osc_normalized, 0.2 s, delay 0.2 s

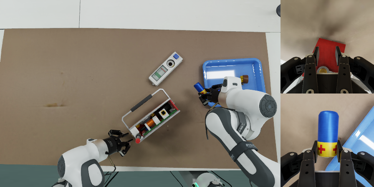R 536 -335 74, 24 21 -95, 65 -76 0, 35. L 299 55 60, 15 -61 -78, 76 58 -30, 37. Camera 440 -9 867, 11 1 -99, 1 -100 0

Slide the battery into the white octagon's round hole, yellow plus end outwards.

[-0.007, 0.058, -0.016, -0.003, 0.000, 0.231, 0.99, 0.000, 0.000, 0.000, 0.000, 0.000, 0.000, 0.17]
